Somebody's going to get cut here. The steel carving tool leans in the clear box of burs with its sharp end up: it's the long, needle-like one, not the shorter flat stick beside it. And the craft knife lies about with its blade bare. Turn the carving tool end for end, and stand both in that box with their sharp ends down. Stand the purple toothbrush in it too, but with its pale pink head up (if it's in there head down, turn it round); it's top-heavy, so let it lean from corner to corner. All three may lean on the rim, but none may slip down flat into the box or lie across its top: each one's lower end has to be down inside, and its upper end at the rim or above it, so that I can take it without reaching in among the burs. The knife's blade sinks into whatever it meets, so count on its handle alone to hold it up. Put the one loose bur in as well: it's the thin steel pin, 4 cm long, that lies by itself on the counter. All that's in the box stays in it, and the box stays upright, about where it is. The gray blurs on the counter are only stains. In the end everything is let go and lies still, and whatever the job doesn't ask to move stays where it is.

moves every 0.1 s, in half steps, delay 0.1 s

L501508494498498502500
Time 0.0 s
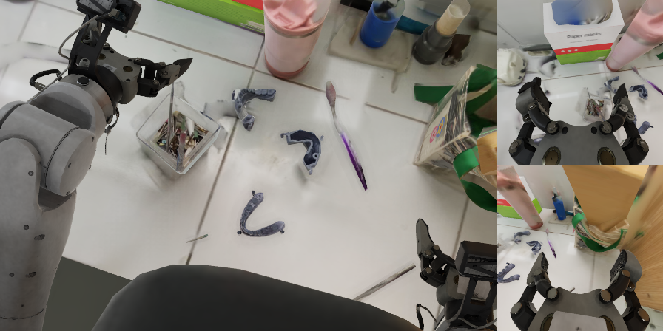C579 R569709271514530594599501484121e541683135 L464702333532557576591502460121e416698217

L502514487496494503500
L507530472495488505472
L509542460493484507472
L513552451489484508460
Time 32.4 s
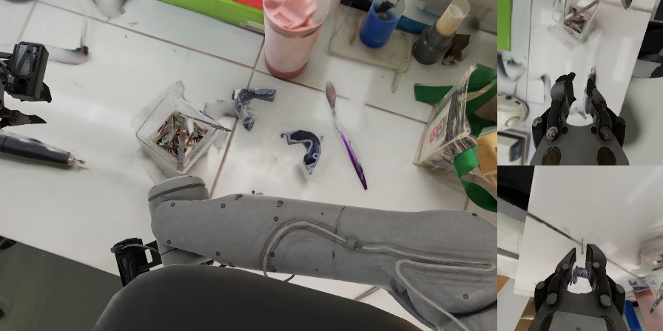C579 R477750267501600500471500596018e547657251 L422716307557582496489504401020e393595275

R498504502
R498506500
R500500500
hold
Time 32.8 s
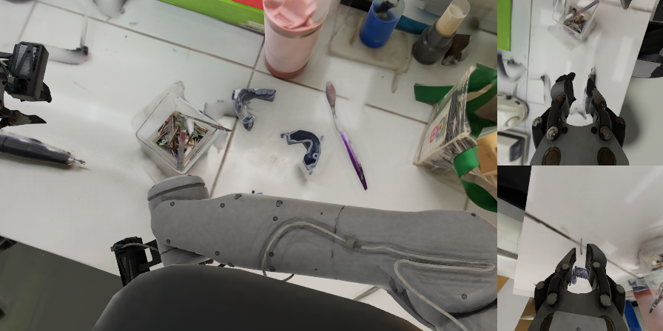C579 R477750268501600500471500596018e546657251 L422716307557582496489504401020e393595275

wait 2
R500500500500500500482
R500504500500500500482
R500504500500500500493
hold
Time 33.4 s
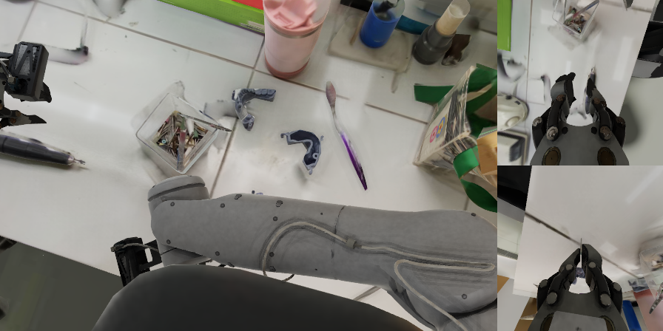C579 R477750268501600500471500596002e546657251 L422716307557582496489504401020e393595275

hold
hold
hold
hold
hold
hold
R500500500
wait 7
R500490502
R500480502
R498456511502500502500
R496438521503502506500
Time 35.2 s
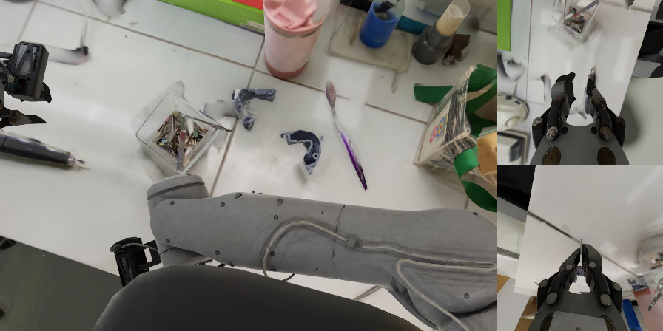C579 R477748268501600500471500596002e547656252 L422716307557582496489504401020e393595275

R488428543509506513500
R485426562513510516500
R482438567514510518500
R480452567514510518500
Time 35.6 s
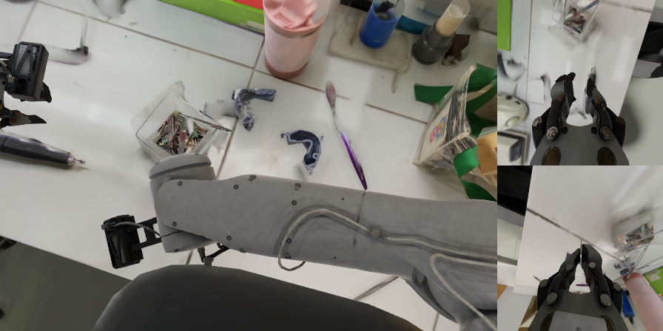C579 R474735276493600506476493597002e551650253 L422716307557582496489504401020e393595275

R482460565511510516500
R483472569511510516500
R483484572511508514500
R485490568509508513500
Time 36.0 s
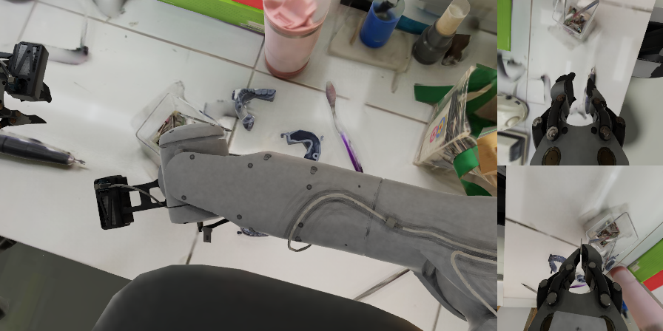C579 R470728290482597515484482597002e553648253 L422716307557582496489504401020e393595275

R483496560508506511500
R485502548506504509500
R487504537503504507500
R490504531503504506500
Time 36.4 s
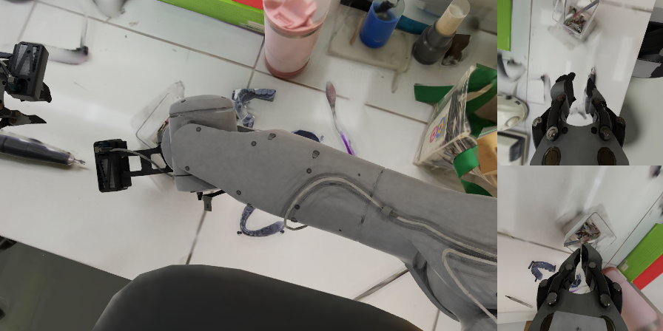C579 R468728301476595521490476597002e551649253 L422716308557582496489504401020e393595275

R490502524
R490500514501500504500
R492500512e495514497
R494500513503502504500e495514497
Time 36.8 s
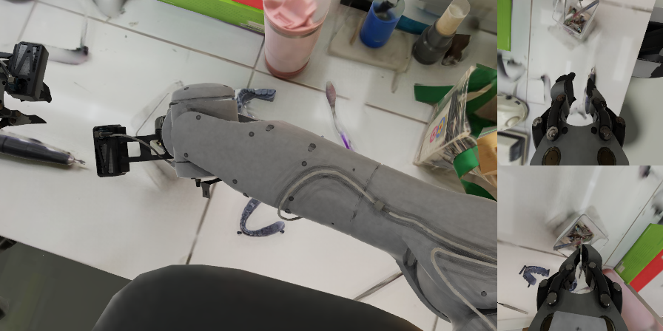C579 R466729306474594523491474596002e548650253 L422716308557582496489504401020e393595275

R492500514
R492500512
R492500514501500504500
R492498510
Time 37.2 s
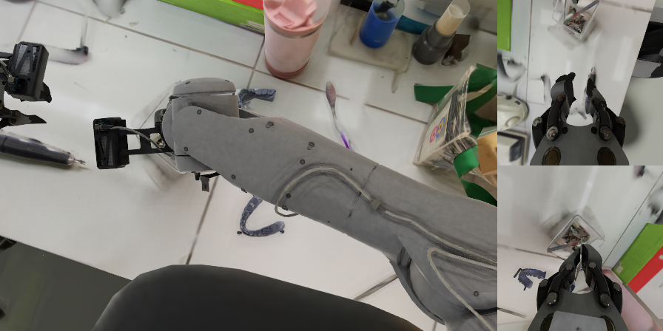C579 R466730309473593524493473596002e547652253 L422716308557582496489504401020e393595275

R497498505
R494496499
R496498499
R496498499
R496498499
R498498500
hold
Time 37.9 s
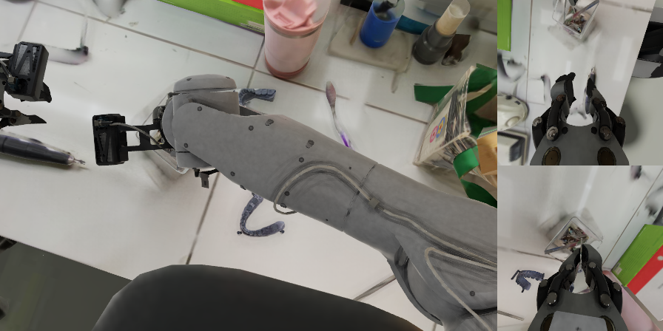C579 R465730310472593524493473596002e547652253 L422716308557582496489504401020e393595275

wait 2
R498508500
R498516502
R498528500
R496532501
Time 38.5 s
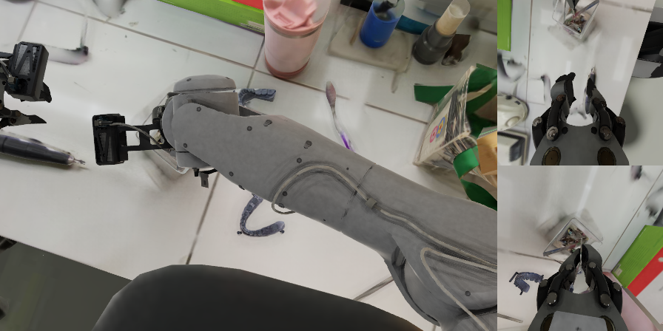C579 R465732310471593524494473596002e546653253 L422716308557582496489504401020e393595275

R496530501
R498522500
R500518500
R500516500
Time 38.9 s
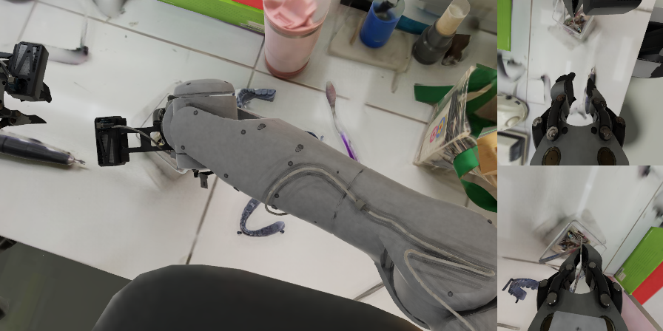C579 R464737311471593524494473596002e544655252 L422716308557582497489504401020e393595275

R498516498e495518493
R498516498e495520493
R497512496
R498508500
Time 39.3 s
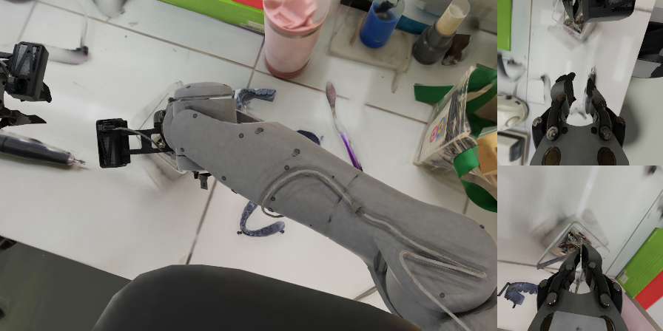C579 R464740311472593524493473596002e542658251 L422716308557582497489504401020e393595275

R498508500
R500506500502500500514
R500504498502500500509
R500502498500500500505
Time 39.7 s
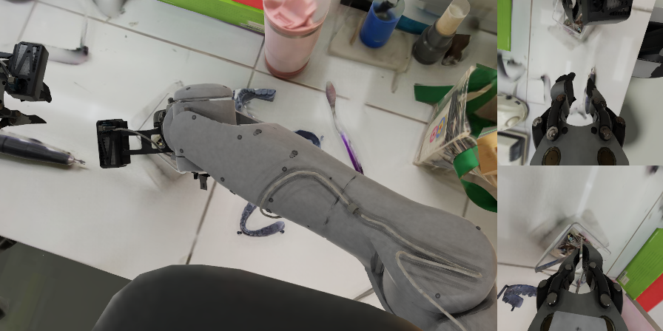C579 R464741311472593525493472596007e542658251 L422716308557582497489504401020e393595275

hold
hold
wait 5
R502492500
R502482500
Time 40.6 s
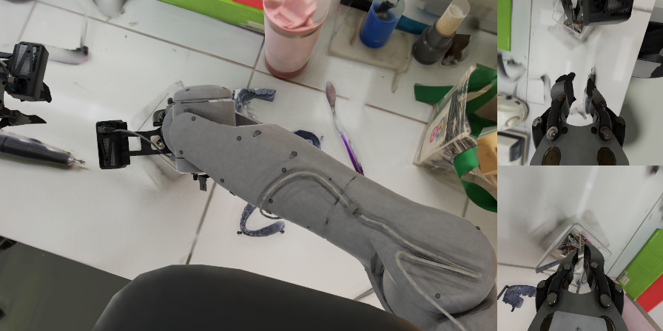C579 R464741311472593525493472596010e542658251 L422716308557582497489504401020e393595275

R504460499
R506444499
R521440492497496496500
R533440483494490491500
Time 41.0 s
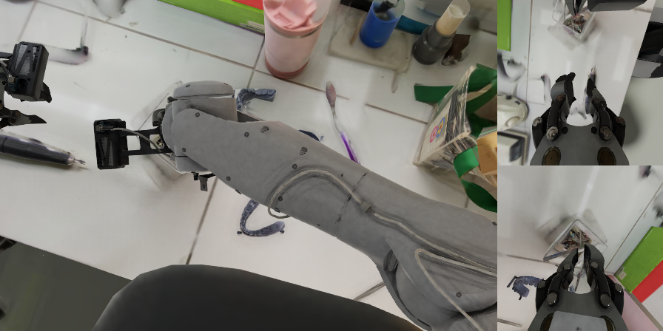C579 R465734309472593523493474596010e546656252 L422716308557582497489504401020e393595275

R546450477493486487508
R553460469491484487508e541484500
R546472475492488489505e534490498
R544474473492488489506
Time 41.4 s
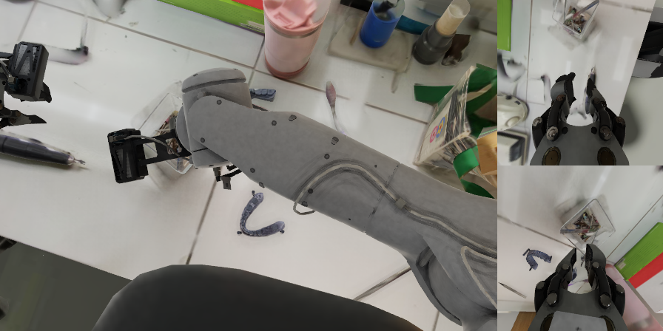C579 R474725303478597514481482597017e553651253 L422716308557582497489504401020e393595275

R549474468491484487506
R548474474491486487500
R543480480494488489506
R534482485496490491506
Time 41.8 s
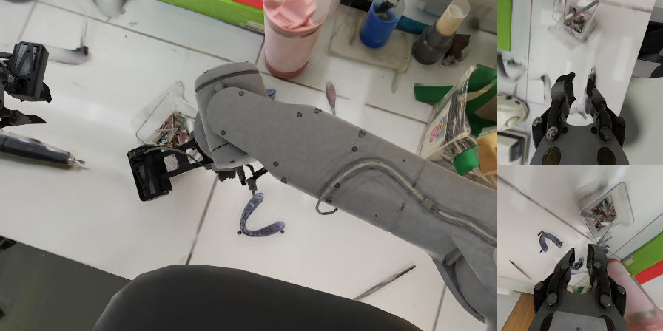C579 R483721296485599504470491595023e558646253 L422716308557582497489504401020e393595275

R528486486497492493500e511460504
R522488490497494494500e507458505
R522488496499496494500
R516490497499496496500
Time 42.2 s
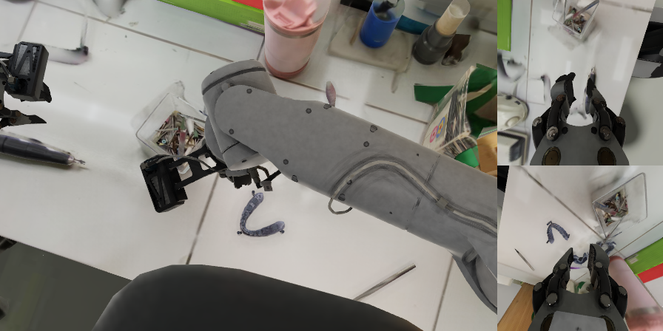C579 R488719293489599500465496594028e561641253 L422716308557582497489504401020e393595275

R513492495499496496500
R513492493499496496500e500472502
R513492493499496496500e498470502
R514490497499496494500
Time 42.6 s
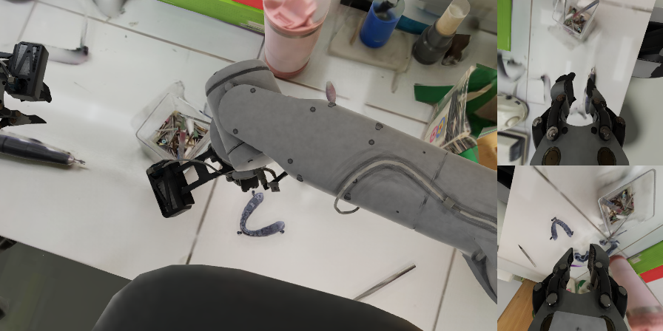C579 R490718291491600498463499593028e561638253 L422716308557582497489504401020e393595275

R506494499
R501496504
hold
hold
